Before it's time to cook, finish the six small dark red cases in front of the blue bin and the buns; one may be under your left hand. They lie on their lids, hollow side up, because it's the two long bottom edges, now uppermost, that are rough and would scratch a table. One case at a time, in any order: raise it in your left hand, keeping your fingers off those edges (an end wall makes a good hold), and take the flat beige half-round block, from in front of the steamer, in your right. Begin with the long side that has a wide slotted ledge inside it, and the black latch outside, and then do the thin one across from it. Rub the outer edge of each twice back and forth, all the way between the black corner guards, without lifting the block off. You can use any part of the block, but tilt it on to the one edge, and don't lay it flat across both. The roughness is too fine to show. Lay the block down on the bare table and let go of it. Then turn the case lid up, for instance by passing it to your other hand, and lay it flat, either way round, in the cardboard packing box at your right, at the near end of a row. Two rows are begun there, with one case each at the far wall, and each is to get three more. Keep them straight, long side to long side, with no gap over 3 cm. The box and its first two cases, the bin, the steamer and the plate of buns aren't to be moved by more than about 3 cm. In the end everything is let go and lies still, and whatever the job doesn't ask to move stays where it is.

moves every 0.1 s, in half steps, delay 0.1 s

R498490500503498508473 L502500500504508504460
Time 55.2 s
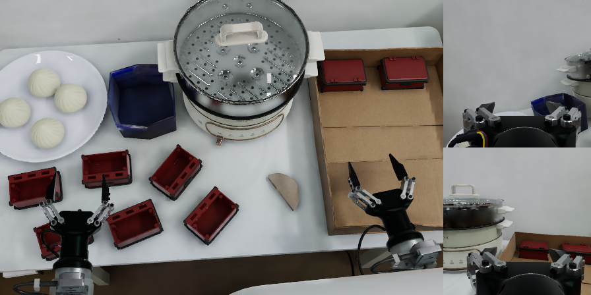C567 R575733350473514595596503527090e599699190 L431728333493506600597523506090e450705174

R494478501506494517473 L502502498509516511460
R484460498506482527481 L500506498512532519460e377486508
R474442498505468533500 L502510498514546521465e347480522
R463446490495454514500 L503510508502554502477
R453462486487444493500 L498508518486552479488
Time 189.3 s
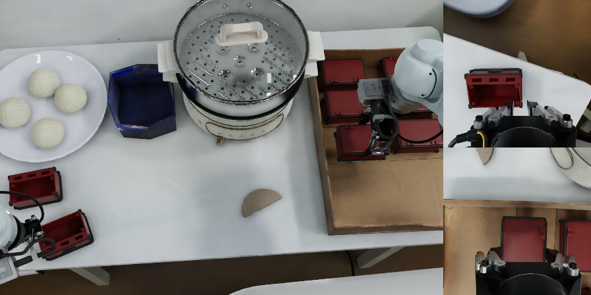C567 R577753360493600494494506600073e628643290 L402754309491597521408501460025e368640227

hold
hold
hold
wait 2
R500506520
R500512540
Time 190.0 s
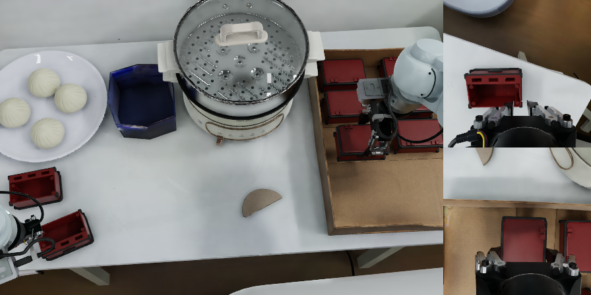C567 R577753361492600494494506600073e626644292 L402754309491597521408501460025e368640227

R498536544
R496556538
R496558518 L498516504
R496550504 L495532506
R498540498 L498544502
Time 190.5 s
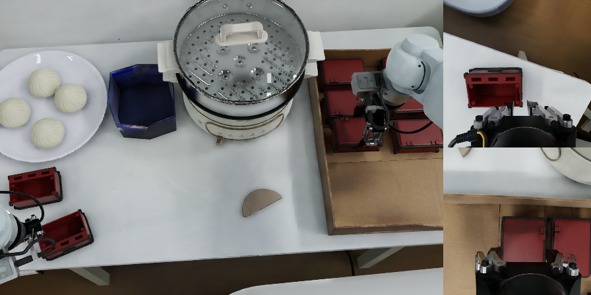C567 R576763369492600494494506600073e620648297 L401757310492597521408501460025e368640228

R500536498 L498544498
R500524498 L498538496
R498514498 L498532498
R498506500500500500514 L500526498
R500504500500500500511 L500522498
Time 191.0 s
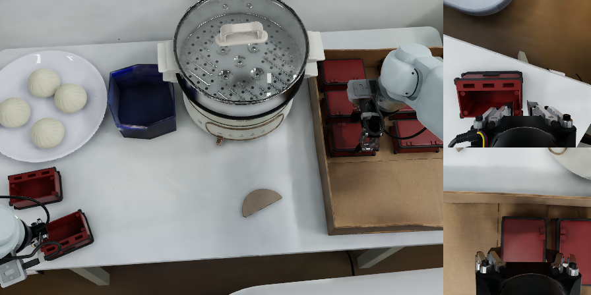C567 R576768369493600494494506600073e619650298 L401764310491597521408501460025e368643232

R502480498500500500509 L498514498
R504458498 L500510500
R497420486502492496500 L500506502500500500476
R489396471505484494500e541458468 L500504500500500500476
R463396442505472494500e544458462 L500502500500500500485
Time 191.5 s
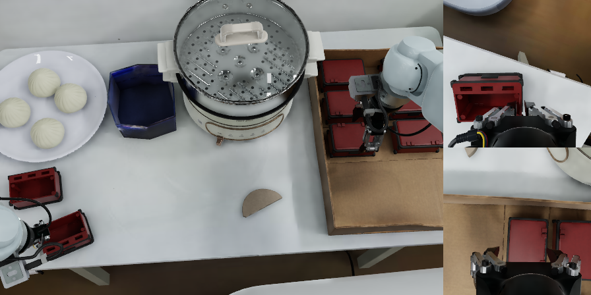C567 R575756364496600493489507599082e622646296 L401767310491597521408501460003e368643233

R447406423504466496500
R416450416497466508481 L500482498
R399490424494470520481 L500462498
R388530435489478529486 L506426505500498498499
R383554443485484535500 L513402509500498496499
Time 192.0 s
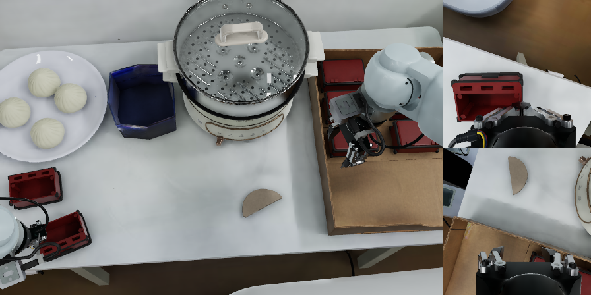C567 R557746347489599490464506593066e627642292 L401762308491598520409500459003e368642232

R384570449482486537500 L560416522489488485499
R386574453482488537500 L608442526478478474499
R397578458485492529500 L633466539475478469499
R407582461488494523500e455580514 L625480538473474469499e522548588
R433568470493496513500e463566507 L625486536473472469499e526552585
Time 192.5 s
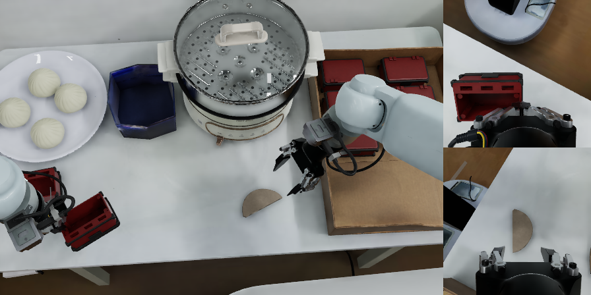C567 R527763335461589474452504588064e619656296 L426747313512599499419509442003e371645242

R458556476495498506500 L628490530471472467499
R481528490 L628492528471474467499
R494510497 L626492532471472469499
L626492530469472469499
L628492528469472469499
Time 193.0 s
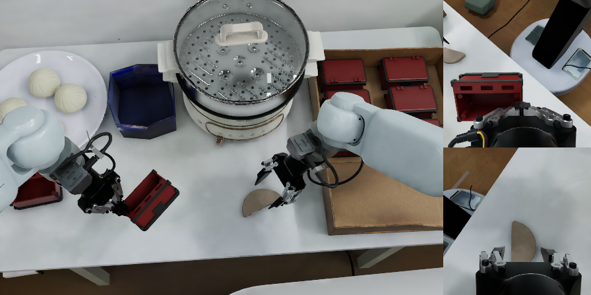C567 R522769332459587472451505587064e615663297 L459744319543588480440512421003e379656261

L618494527473474471499
L612494525475476471499
L581496520480482480499
L555500513485488487499
L527500509493492493499
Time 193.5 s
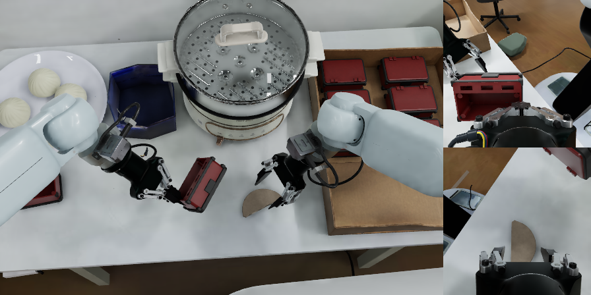C567 R522769332459587472451505587064e615663297 L483743323565571473457505410003e388665271

L510500505
hold
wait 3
R496506500
R492514499500498500500
R490516497
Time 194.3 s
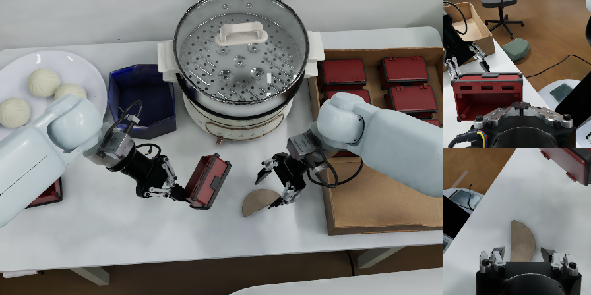C567 R522771333459587472451505587064e614664297 L484743323566571473458504409003e389666272

R490514495500496500500
R495512493
R494508495
R496506496498498500460
R498504496500498500460
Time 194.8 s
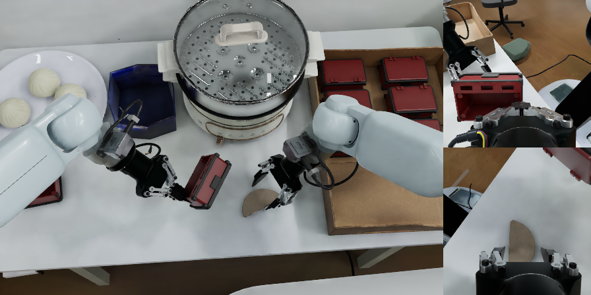C567 R521772332460587472450504586059e613665298 L484743324566571473458504409003e389666272

R498502496500498500460
R498502496500500500460
R508484501498500500460
R516466505498500500460
R521426514500502502490
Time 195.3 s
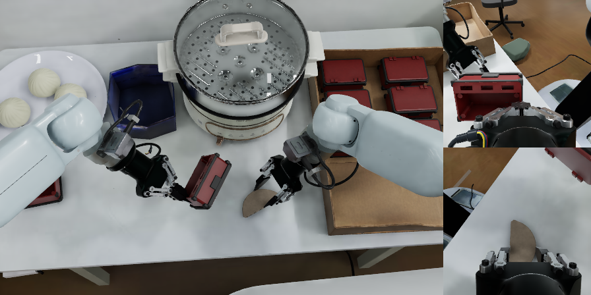C567 R522771332460587471449505586045e614664297 L484743324566571473458504409003e389666272

R518394518501506506490
R509368513501510510490
R502360504499512510490
R490358501499512512490e546470464
R484358502501512512490e539478466
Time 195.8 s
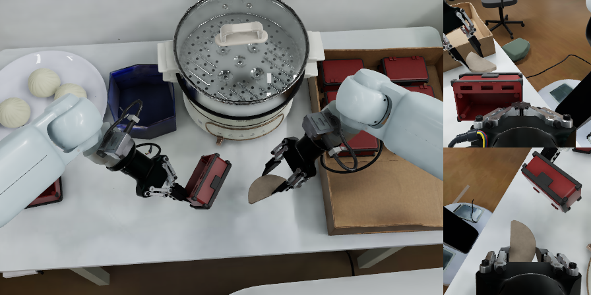C567 R523744332453584471455505589045e622655293 L484743324566571473458504409003e389666272

R450380501499512514490
R419400502499512514490
R393444506501508512490
R383476505501506510490
R412508500497502508490
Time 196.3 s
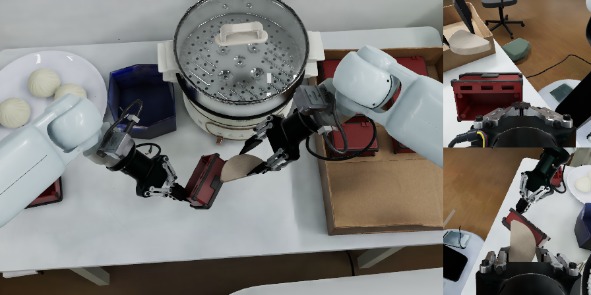C567 R506722334442578477465502594045e623654293 L484743324566571473458504409003e389666272

R444522501
R476518504
R490506499
hold
hold
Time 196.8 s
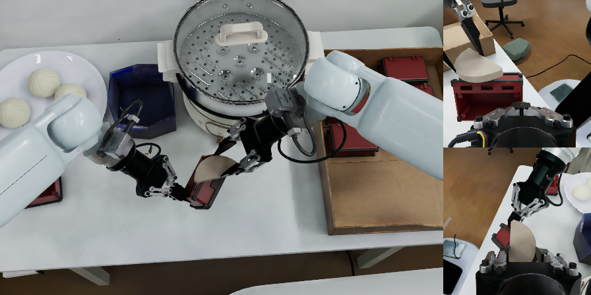C567 R496725334440576476465502594045e617657297 L484743324566571473458504409003e389666272

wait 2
R500504500
R502508502
R502512502
R502512502
R500512502
R498512502
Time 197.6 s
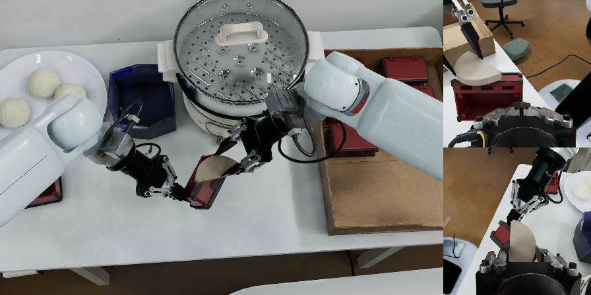C567 R497727335440576476465502594045e617658297 L484743324566571473458504409003e389666272

R498512500
R498512500
R500500500
R500500500
hold
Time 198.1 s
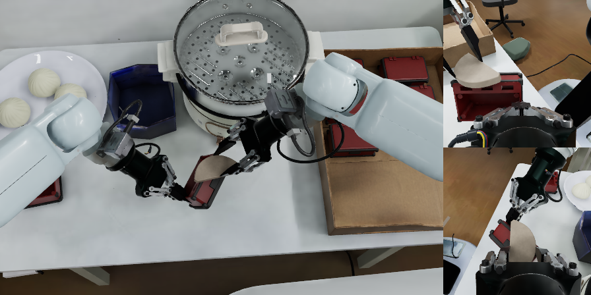C567 R496728335440576476465502594045e616659298 L484743324565571473459504409003e389666272

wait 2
R507500513
R513502527
R507502515
R499502494
R487502467
R479502448 Le497486506
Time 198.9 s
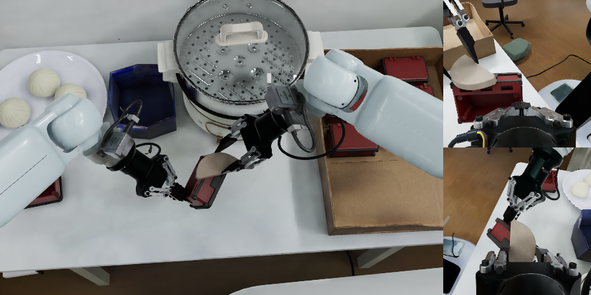C567 R496728336440577477466501594045e616659298 L484743323565571473458504409003e389665272

R474504431 Le497484508
R475504429 L497500506
R477504429 L497500506
R477504429 L500500504
R480504438
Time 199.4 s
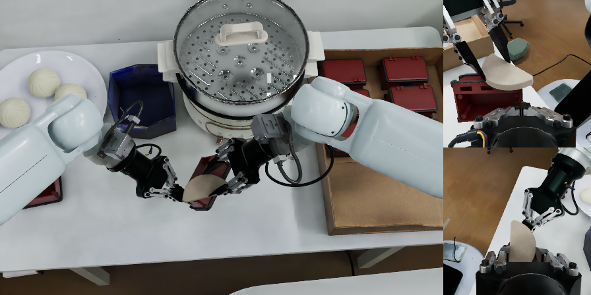C567 R490728323440577478466501594045e618660296 L484743323565571473458504409003e389664273

R483504442
R488504455 Le497486506
R489504463 Le497484506
R499504486
R508504503
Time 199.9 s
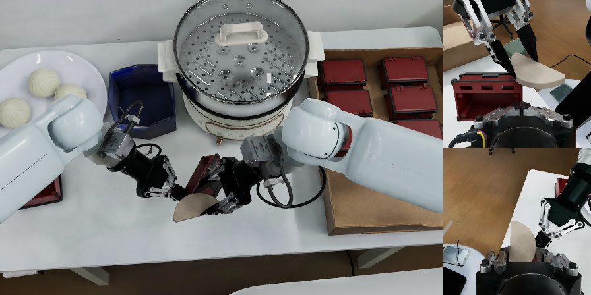C567 R487728315440577477466501594045e618662295 L484743323565571473458504409003e388662274

R517504528
R526504547
R530504565 L498500498
R531504573 L499502494
R533504573 L499502494
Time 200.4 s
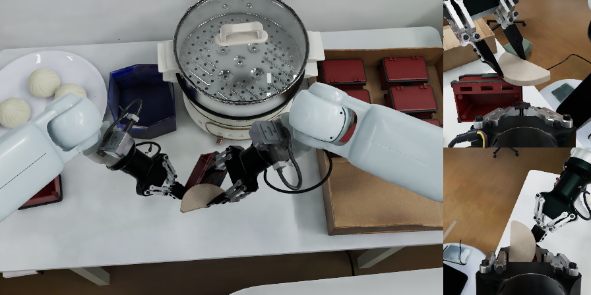C567 R491728323440575474464503593045e617660296 L484743324566571474459505409003e388662274

R533502571 L501502494
R528502565 L500500496e499488506
R525500559 Le499486506
R518500544
R515500536
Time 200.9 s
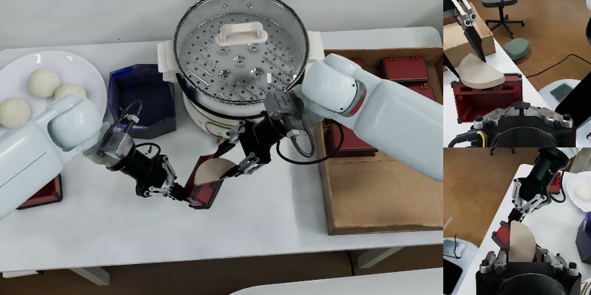C567 R497728336440576475465503593045e616659298 L484743324565571473458504409003e388661275

R503500510
R497500492
R487500469
R479500448
R476500435
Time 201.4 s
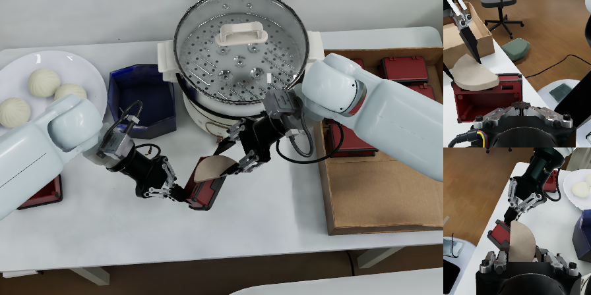C567 R495728333440577477466501594045e617659297 L484743323565571473458504409003e388660275

R474502431 L502498504
R476502433
R476502431
R480504440
R483504446 Le499488506
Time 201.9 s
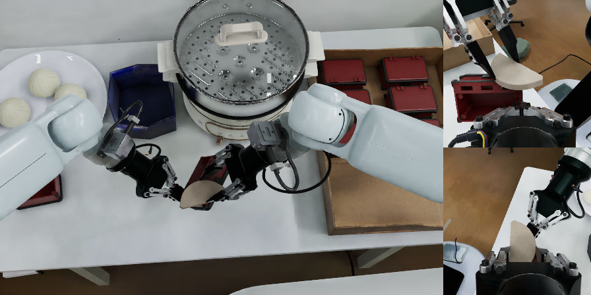C567 R489728321440577478466501594045e618661295 L484743323565571473458504409003e388660275

R488502457 Le499488506
R490502461
R496504476
R500504484
R501502488
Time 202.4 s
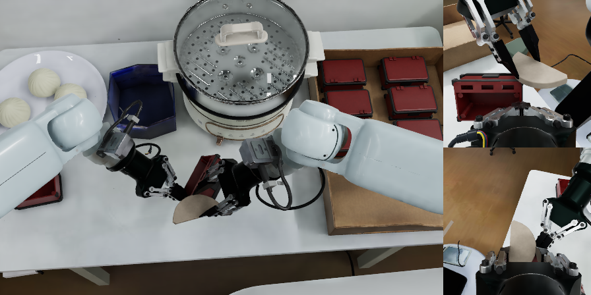C567 R487728315440577477466501594045e618662295 L484743323565571473458504409003e388659275

R501502490
R501502490
R501502492
R501502492
R501502494
R500502496
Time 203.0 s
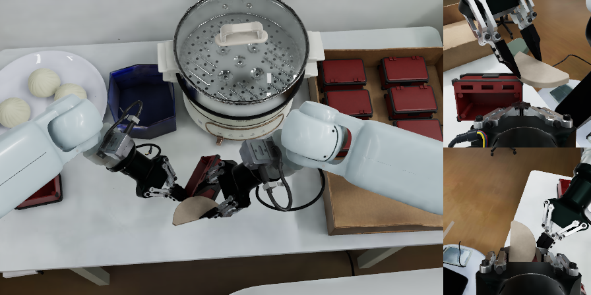C567 R486729314440576477466501594045e618662295 L484743323566571473458504409003e388659275

R500502496
R505502507
R508502517
R518504542
R524504563
R531504579504504498490 L496502498
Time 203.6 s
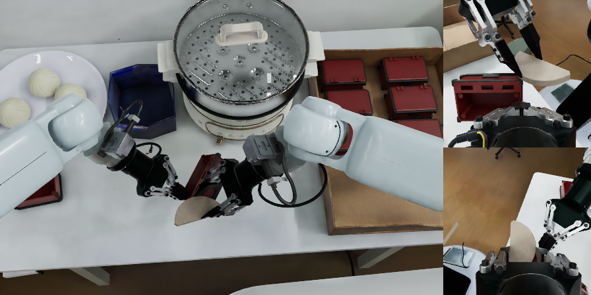C567 R488728315439575473463503593045e618662295 L485743324566571474459505409003e388659276

R536504590506506499490 L497502494
R534502590506506497490 L499502492
R534502590506506497490 L501502492
R529500581506506499490 L501502492
R525498573504506498490 L501502494
